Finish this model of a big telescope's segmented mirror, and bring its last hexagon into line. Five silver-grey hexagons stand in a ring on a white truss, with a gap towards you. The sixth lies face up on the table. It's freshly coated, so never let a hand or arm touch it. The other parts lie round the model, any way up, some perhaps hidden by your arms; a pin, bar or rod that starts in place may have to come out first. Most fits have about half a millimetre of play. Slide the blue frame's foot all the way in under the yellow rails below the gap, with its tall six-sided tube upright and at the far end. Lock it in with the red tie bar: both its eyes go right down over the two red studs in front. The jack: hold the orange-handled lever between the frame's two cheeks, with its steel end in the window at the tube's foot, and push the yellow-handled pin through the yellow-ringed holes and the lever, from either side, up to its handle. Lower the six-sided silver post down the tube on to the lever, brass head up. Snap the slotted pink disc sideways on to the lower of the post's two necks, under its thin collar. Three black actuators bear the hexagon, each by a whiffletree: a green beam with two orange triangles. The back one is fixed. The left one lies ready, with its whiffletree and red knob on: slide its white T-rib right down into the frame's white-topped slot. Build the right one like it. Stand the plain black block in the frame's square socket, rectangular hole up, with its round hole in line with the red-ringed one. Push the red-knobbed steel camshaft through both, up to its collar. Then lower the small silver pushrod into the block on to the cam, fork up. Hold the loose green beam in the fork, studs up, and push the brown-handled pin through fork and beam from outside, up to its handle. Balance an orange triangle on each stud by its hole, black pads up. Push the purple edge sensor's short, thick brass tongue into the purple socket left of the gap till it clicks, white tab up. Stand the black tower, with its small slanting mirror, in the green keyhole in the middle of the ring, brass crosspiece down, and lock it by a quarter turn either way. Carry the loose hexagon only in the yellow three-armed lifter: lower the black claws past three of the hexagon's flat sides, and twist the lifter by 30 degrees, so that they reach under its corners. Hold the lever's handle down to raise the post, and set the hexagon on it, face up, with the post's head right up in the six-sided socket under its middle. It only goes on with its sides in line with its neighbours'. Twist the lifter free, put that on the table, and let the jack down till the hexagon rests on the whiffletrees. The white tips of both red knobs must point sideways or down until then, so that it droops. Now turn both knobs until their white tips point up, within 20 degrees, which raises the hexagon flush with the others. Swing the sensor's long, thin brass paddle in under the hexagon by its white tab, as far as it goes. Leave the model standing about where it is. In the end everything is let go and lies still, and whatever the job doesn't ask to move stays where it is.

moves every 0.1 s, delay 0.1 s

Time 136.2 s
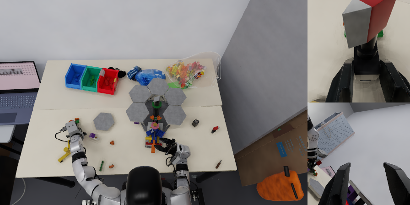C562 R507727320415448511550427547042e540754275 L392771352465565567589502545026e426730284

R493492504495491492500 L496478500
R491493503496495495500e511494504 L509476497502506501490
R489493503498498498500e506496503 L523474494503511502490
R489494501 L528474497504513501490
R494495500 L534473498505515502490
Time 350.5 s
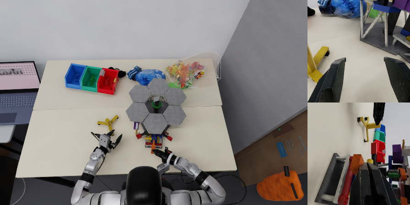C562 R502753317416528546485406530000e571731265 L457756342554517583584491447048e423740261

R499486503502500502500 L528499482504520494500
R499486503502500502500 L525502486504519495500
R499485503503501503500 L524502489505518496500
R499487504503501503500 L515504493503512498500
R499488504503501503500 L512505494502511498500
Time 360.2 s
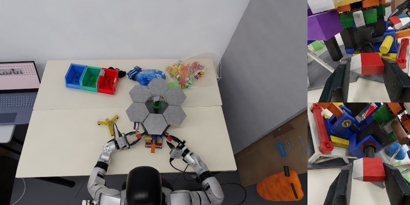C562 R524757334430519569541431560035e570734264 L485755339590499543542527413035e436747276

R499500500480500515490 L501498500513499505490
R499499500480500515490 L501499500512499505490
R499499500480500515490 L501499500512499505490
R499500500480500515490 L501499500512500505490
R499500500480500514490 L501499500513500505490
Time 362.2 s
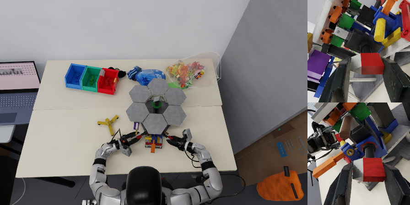C562 R523755334411519541543563564034e569731274 L485755338590500543520589458035e437746280

R500500501480500514490 L501499499512500505490
R501500501480501515490 L502499499512500505490
R500500501480501515490 L502499499512500505490
R500500501479500515490 L501499499512500504490
R500500501479500514490 L501500499512500505490
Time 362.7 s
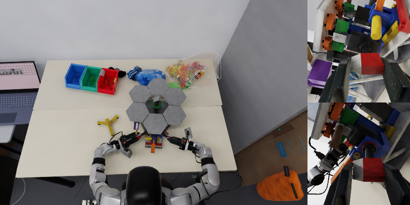C562 R523755334408512536528587542034e566732279 L485754338590500543512596475035e437745280

R501500501480500514490 L501499499512500504490
R500500501480500514490 L502499499512500505490
R500500501480500514490 L501500499512499505490
R500501501480500514490 L501500499512499505490
R501501501480500514490 L502499499512500505490
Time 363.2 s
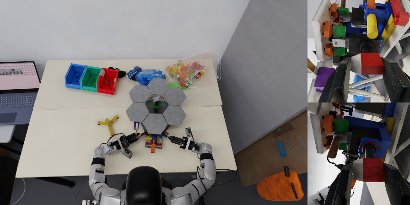C562 R523755334406504533508599513034e563732284 L485754338590500543503600493035e437745280

R501501501486500509490 L502499499508500503490
R500501500493500504490 L501500499504500501490
hold
hold
hold
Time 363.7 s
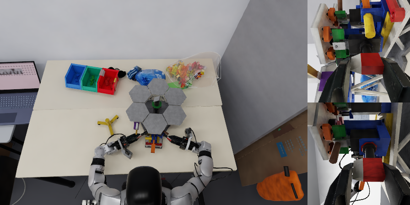C562 R524754335406499533498600499034e560732288 L485754338590500543499600502035e436745279

hold
R500501500500500500516 L501499500499500499515
R500501500500500500516 L501500500499500499515
R500501500500500500513 L501499499499500499513
hold
R501498501
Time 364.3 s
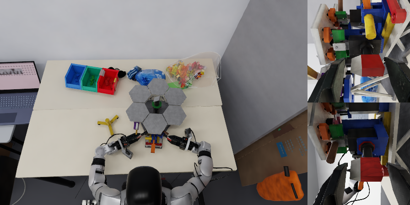C562 R523755334406499533499600498049e560732288 L486754338590500543499600502048e436746279

R501498501
hold
hold
hold
hold
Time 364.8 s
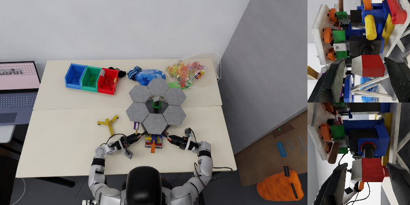C562 R523755335406499533498600499049e560732288 L486754338590500543499600502049e436745279

hold
R505500498 L493500498
R510500496 L487500495
R514501495 L483499493
R515502494 L484498491
R515502494 L483498491
R516502493 L484498491
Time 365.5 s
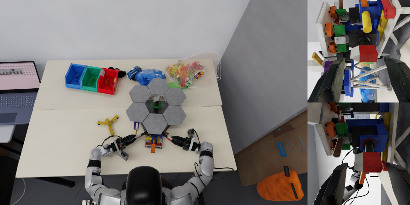C562 R528754333406498533498600499049e561731287 L480755335590501544499600501049e432744276

R513497491505501499500 L483485492502497500460
R511493488511502498500 L482473493504493502460
R507488489514502499500 L483465495505492501465
R503485494517502498500 L489458500500490500485
R506485496518505495500 L492456503493488499500
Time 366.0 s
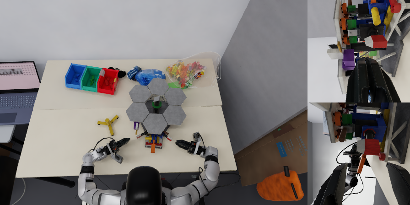C562 R534753328406498535501600509049e566730281 L472747331587502550495600503000e427742269

R507489497514505495500 L495466503492490498500
R506487499515506494500 L499474506488492496500
R508489499516508491500 L500484510483492497500
R512490497516510488500 L500490512478493498500
R511485500518510487500 L502493513477495497500
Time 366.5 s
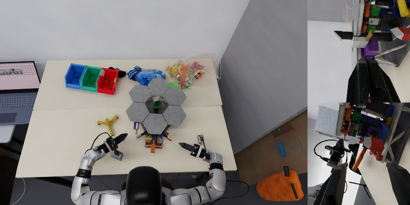C562 R538751326409501542514595529049e571728271 L471736334579511560498599485000e422737266

R511487501517511486500e506497472 L503499514476496497500
R511487501516512485500e504499472 L504502514476497497500
R508490502511508489500 L505505514478499498500
R505489504508504494500 L505507513480500499500
R503493503504501498500 L505507511483500500500
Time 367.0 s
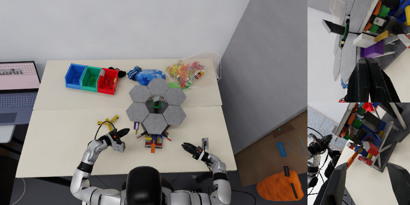C562 R542748325417507555535583542049e574726261 L473734339578527556502589454000e422733273

R503497501 L506506507489500500500
R502499500 L506504504494499500500
R502498500e498507498 L506502503
R502499500e498508497 L507500502499499500500
L508498503
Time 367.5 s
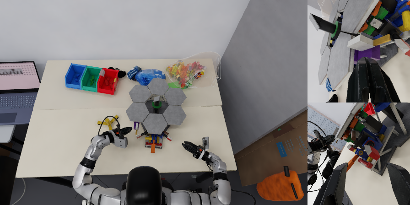C562 R542747325417506555536582545049e574727261 L476736341579534551503581442000e424732277

L505498503
L501498503
L499498503
L499498503e503504502
L499498504
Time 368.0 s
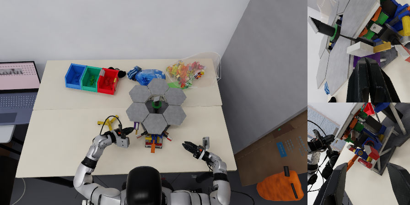C562 R542747325417507555537582544049e573728260 L478736341579534551503581441000e424733278

L498498504
L496500503
L498499502
hold
hold
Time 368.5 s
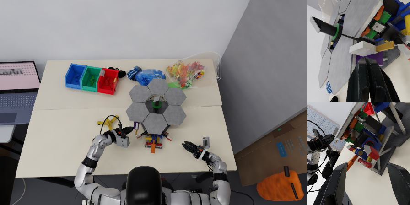C562 R542747325417507555537582544049e573728260 L478736342579534552503582442000e425734278

hold
hold
L503501500
L506501500
L508501499
L510500497
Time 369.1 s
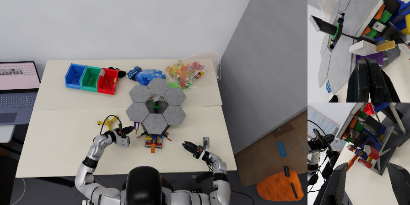C562 R542747325417507555537582544049e573728260 L478736342578534552504581442000e425734278

L510500497
L511500497
L511500498
L511500499
L510499500
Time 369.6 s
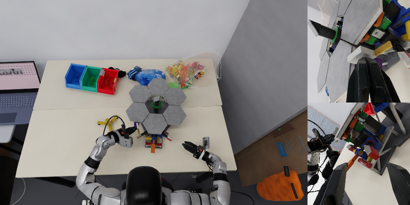C562 R542747325417507555537582544049e573728260 L482736342578534552504581442000e426735279

L510499501
L510500502
L510500503
L508500504
L507501505
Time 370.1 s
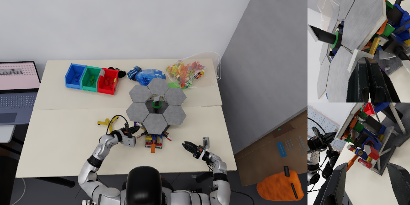C562 R542747325417507555537582544049e573728260 L486736343578534552503582442000e428735281

L504501504
L503501503
L500500500500500500500
hold
L499500499
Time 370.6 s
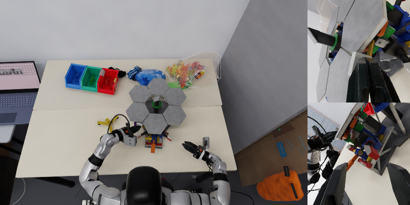C562 R542747325417507555537582544049e573728260 L487736343579534551502582442000e428735282

L499500500
L497500495
L496500491
L489496484
L483490480
L480488479
L483487480
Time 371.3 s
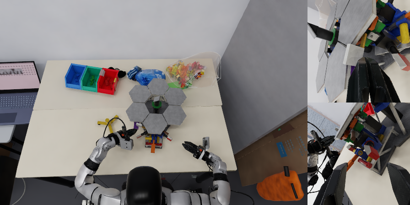C562 R542747325417507555537582544049e573728260 L481736338577536552502581442000e425734277

L486488483
L492492489
L493492491
L493495492
L493496491
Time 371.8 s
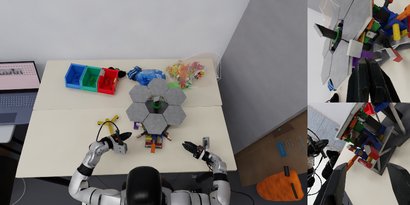C562 R542747325417507555537582544049e573728260 L476732333578534552503582442000e421732271

L494495492
L494496492
L494497493
L495497493
L496498494
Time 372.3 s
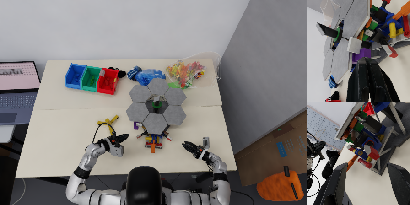C562 R542747325417507555537582544049e573728260 L472731330578534552503582443000e419730267

L498498496
L499500497
L500501498
L500501498
hold
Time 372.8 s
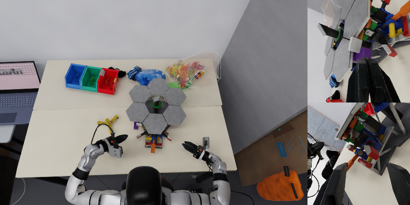C562 R542747325417507555537582544049e573728260 L472730329578534552503582443000e419730266

hold
hold
hold
hold
hold
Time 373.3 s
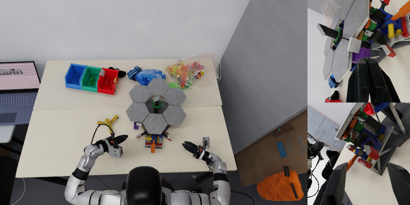C562 R542747325417507555537582544049e573728260 L472730329579534552503582442000e419730266

hold
L500500500500500501540
L500500500500500501540
L500500500500500500538
L500500501500500500518
L500500501500500500506
hold
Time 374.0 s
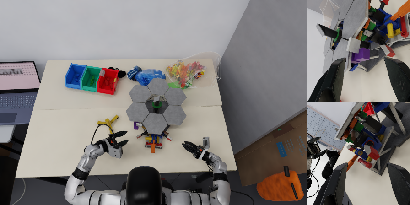C562 R542747325417507555537582544049e573728260 L472730329578535551502582442048e419730266

hold
hold
hold
hold
hold
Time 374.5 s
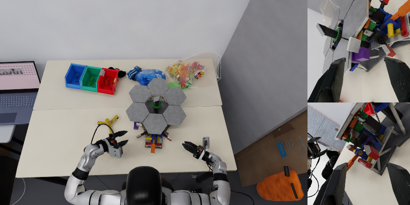C562 R542747325417507555537582544049e573728260 L472730329578535552502582442049e419730266

hold
hold
hold
hold
hold
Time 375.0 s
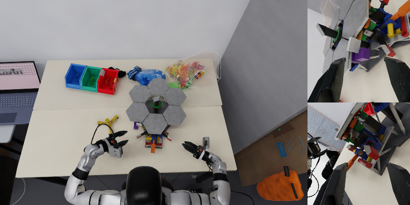C562 R542747325417507555537582544049e573728260 L472730329578535551502582442049e419730266

hold
hold
hold
hold
hold
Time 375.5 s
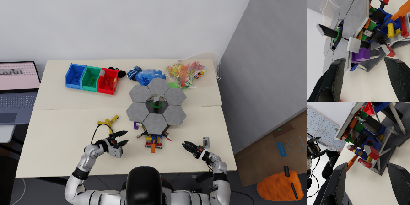C562 R542747325417507555537582544049e573728260 L472730329578535551502582442049e419730266

done
